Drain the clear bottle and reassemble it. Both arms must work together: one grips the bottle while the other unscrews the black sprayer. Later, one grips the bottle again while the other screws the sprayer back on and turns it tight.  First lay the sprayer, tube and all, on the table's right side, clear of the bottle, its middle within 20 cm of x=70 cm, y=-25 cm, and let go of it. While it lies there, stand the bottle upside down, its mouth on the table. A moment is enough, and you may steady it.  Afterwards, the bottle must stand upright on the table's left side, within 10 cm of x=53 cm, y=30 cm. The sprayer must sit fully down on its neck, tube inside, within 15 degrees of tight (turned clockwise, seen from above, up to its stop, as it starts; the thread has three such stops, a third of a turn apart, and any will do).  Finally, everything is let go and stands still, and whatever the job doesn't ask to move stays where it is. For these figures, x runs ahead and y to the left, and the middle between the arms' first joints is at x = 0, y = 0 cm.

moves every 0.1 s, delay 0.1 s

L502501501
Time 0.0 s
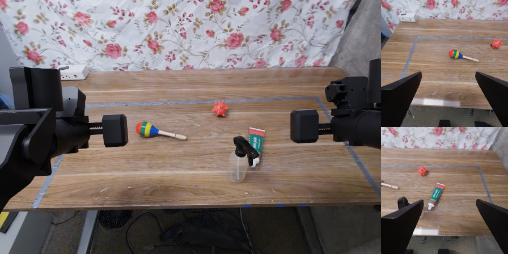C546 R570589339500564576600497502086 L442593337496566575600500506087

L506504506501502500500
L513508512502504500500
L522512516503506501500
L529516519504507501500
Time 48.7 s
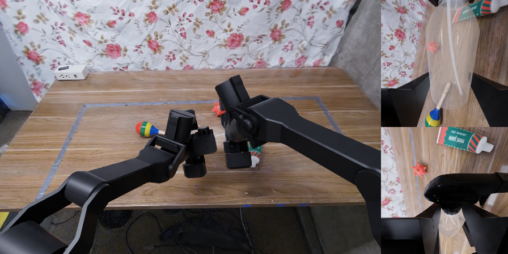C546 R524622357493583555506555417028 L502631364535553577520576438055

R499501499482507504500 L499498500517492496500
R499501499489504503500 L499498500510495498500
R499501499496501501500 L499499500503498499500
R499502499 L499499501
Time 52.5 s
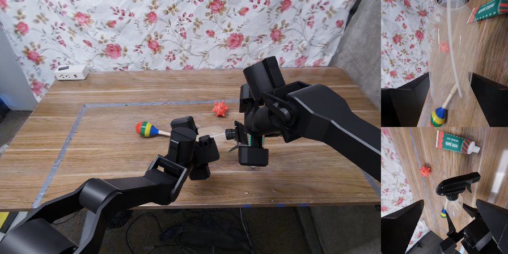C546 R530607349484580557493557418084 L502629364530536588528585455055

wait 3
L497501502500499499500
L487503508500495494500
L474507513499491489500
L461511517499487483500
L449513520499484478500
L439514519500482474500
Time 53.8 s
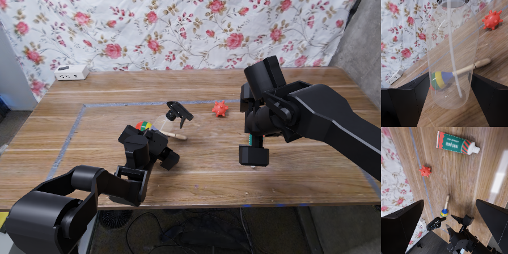C546 R530607349484580557493557418084 L458639375504522597587548486055

L428510493507483472500
L434509488507484474500
L442507486507486478500
L455506486507490482500
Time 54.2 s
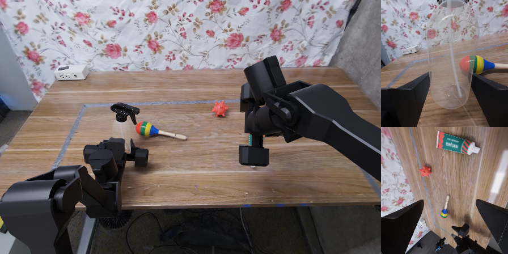C546 R530607349484580557493557418084 L434642372489514598598518509055

L467504488506493487500
L481503493503496492500
L493501497501498497500
L499501499
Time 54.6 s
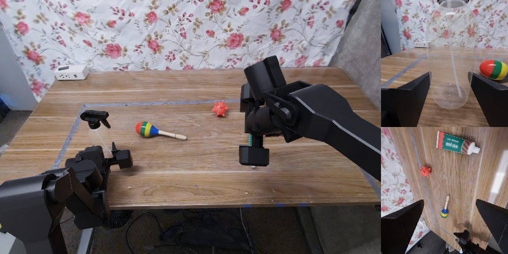C546 R530607349484580557493557418084 L422643368481509598598500519055

hold
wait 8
L499502504501500500490
L499502509
L498503511
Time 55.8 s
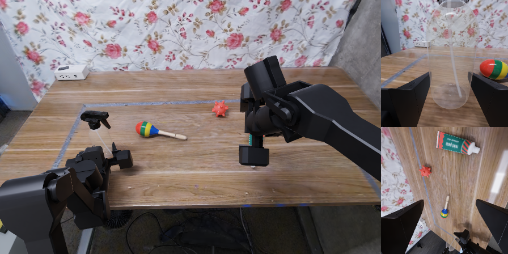C546 R530607349484580557493557418084 L423644369481509598598500519055

L498503511
L498505511501500500490
L499505511
L498505510
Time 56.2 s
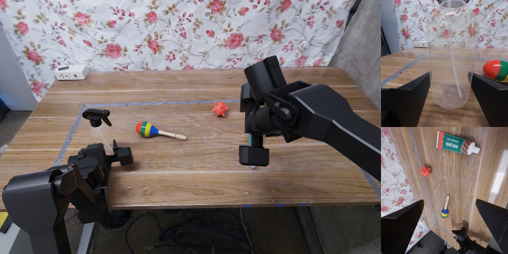C546 R530607349484580557493557418084 L422645373481508598598500519054

L499505510502500500490
L498506510
L499507509
L499507506
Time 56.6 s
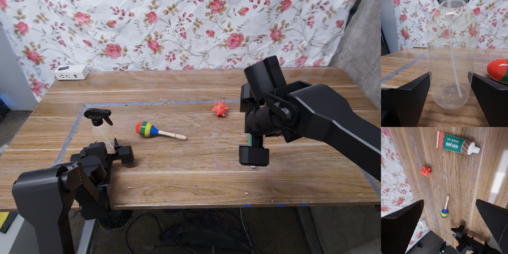C546 R530607349484580557493557418084 L421648377481506598598500519054

L500508502
L500507500
L500507500
L500506501
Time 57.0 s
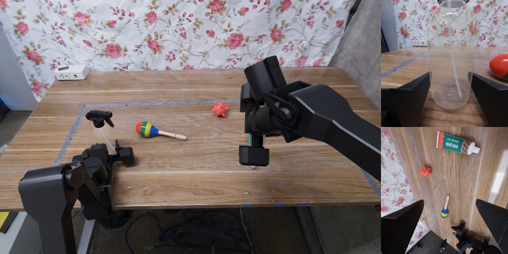C546 R530607349484580557493557418084 L421651377481506598598500519054

L500505501
L500503500500500500532
L500502500500500500532
L500503500499500500523
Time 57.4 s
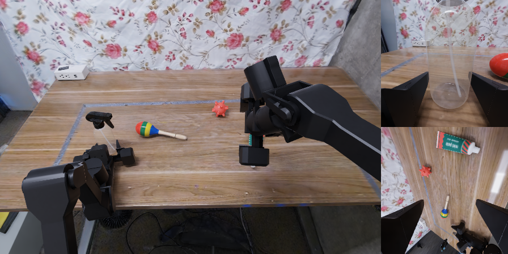C546 R530607349484580557493557418084 L421652377481505598598500519073

hold
hold
hold
hold
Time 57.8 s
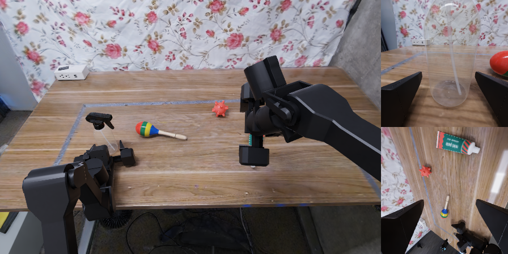C546 R530607349484580557493557418084 L421653377481506598598500519085

L501499495
L502496490498500500500
L502496488497500499500
L502495489497500499500
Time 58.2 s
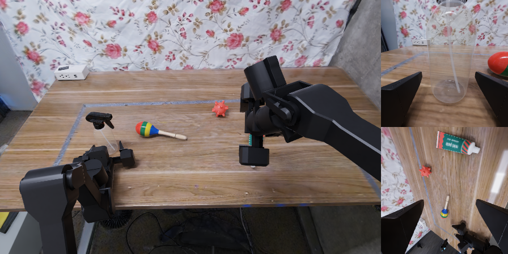C546 R530607349484580557493557418084 L422651375481508598598500519085

L501498492
L501498493498500500500
L501497492
L502497492498501500500
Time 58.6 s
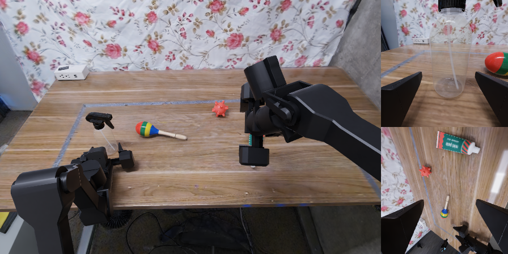C546 R530607349484580557493557418084 L422650372481510598598500519085

L502498493
L502498493498500500500
L502498493
L502499494498500499500
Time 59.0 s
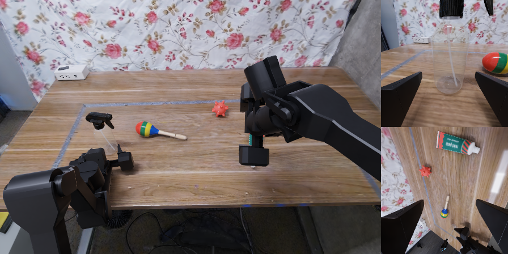C546 R530607349484580557493557418084 L423649369481513597598500519085

L501499495
L501499495498500500500
L500499495
L501499495
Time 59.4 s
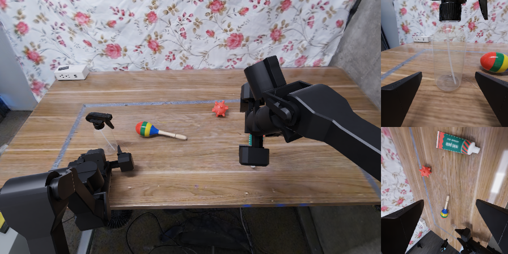C546 R530607349484580557493557418084 L423648367481515597598500519085

L501499495499500500500
L500499496
L500499497499500500500
L501499496498500499500
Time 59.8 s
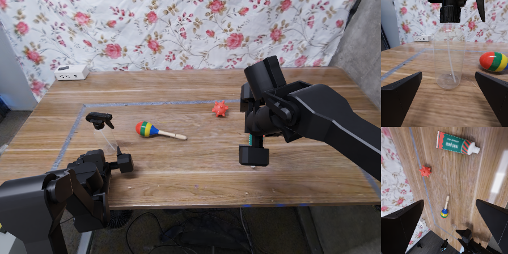C546 R530607349484580557493557418084 L423647366481515597598500519085

L501499495
L501499495
L501499495
L501499496499501500500
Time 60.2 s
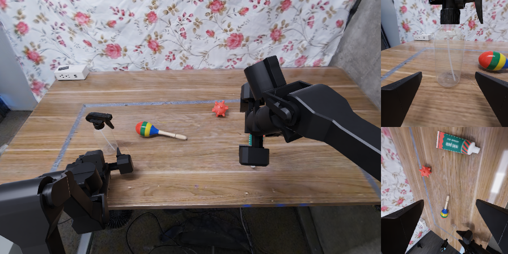C546 R530607349484580557493557418084 L423647364481517597598500519085

L501500498
hold
hold
hold
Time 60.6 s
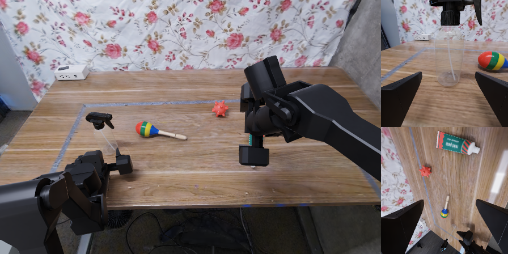C546 R530607349484580557493557418084 L423646363481517597598500519085

hold
hold
hold
hold
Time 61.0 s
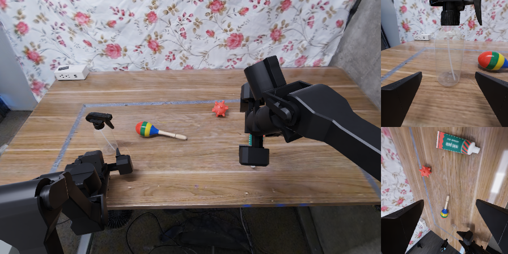C546 R530607349484580557493557418084 L423646363481517597598500519085

hold
hold
hold
hold
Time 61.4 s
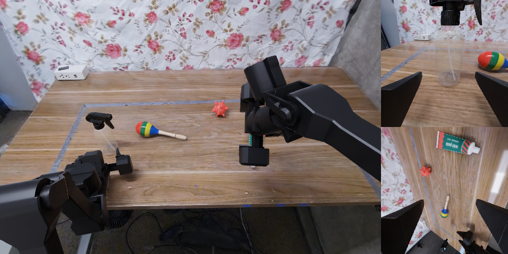C546 R530607349484580557493557418084 L423646363481517597598500519085

hold
hold
hold
hold
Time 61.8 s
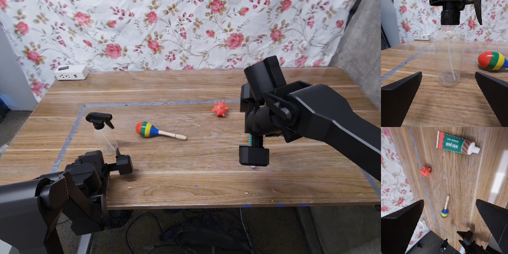C546 R530607349484580557493557418084 L423646363481518597598500519085

done
